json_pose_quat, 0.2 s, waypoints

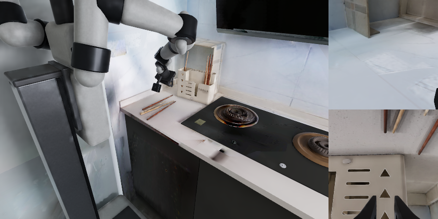R 493 40 133, 56 6 -82, -12 99 -1, 15. L 401 156 502, 79 2 -61, -61 1 -79, 89. Camera -265 -654 557, 62 61 -49, 70 -72 -1
{"right": {"position": [0.493, 0.040, 0.133], "rotation": [0.297, -0.060, 0.953, 0.013], "gripper": 0.015}, "left": {"position": [0.401, 0.156, 0.502], "rotation": [0.320, -0.634, 0.635, -0.304], "gripper": 0.089}}

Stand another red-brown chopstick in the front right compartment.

{"right": {"position": [0.481, 0.041, 0.098], "rotation": [0.182, -0.063, 0.981, 0.007], "gripper": 0.016}}
